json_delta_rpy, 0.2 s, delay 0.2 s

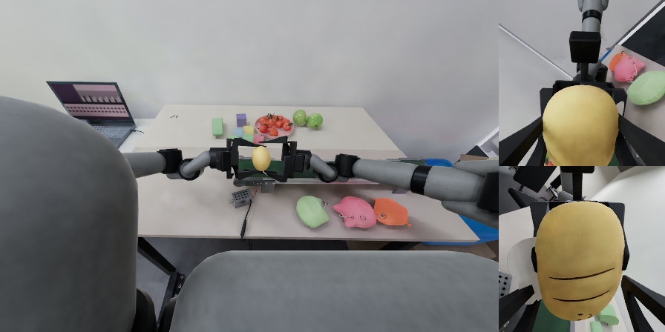R 435 22 169, 6 100 3, 61 -6 79, 80. L 407 25 190, 0 -100 -1, -63 1 -77, 60. Base. Camera 64 59 515, 70 0 -72, 0 -100 0

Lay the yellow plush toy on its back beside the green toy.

{"right": {"position": {"x": -1.1, "y": 0.9, "z": -0.5}, "grip": 0.69}, "left": {"rotation": {"roll": -0.1, "pitch": 0.1, "yaw": 0.1}, "grip": 0.60}}
